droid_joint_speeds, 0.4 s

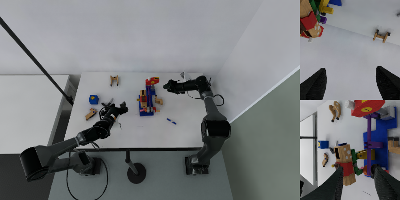R joints -1 101 -79 52 63 -15, 396 -149 222, 30 72 -63, 0 -66 -75, 42. L joints -54 66 -41 66 40 71, 284 128 221, 85 -15 -50, -2 95 -32, 65. Camera -120 -36 980, 50 -1 -87, 0 -100 1

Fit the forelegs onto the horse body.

[0.02, 0.12, -0.07, -0.09, 0.02, 0.67, 0.55, 0.53, -0.53, 0.37, -0.53, -0.53, 0.53, 0.30]
